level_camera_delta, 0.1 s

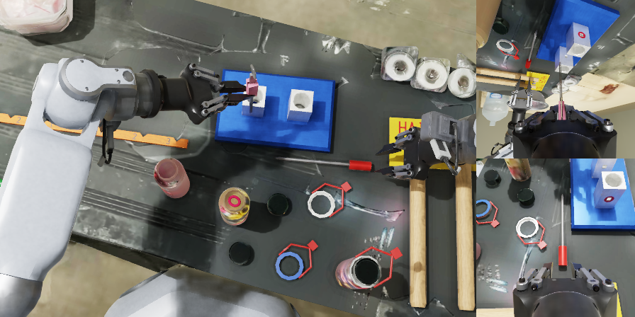R 268 1071 235, -43 90 4, 10 1 99, 32. L 17 904 315, 83 53 20, -26 4 97, 11. Camera 1134, 0 98 22, 100 0 0

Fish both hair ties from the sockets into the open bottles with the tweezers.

R500500500500500500501 L502511513500501499489
